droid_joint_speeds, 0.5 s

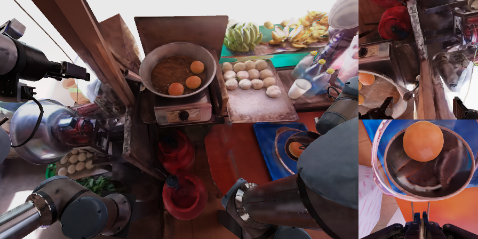R joints 48 -86 125 -137 -117 51, 358 -605 123, -21 -43 -88, 98 -10 -19, 6. L joints 71 -127 112 -103 -82 -16, 373 355 427, 50 -3 -87, 1 100 -3, 88. Camera 85 -12 759, 46 10 -88, 11 -99 -5

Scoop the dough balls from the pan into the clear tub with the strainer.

[0.34, 0.13, 0.08, -0.16, -0.56, 0.33, 1.00, 0.00, 0.00, 0.00, 0.00, 0.00, 0.00, 0.00]
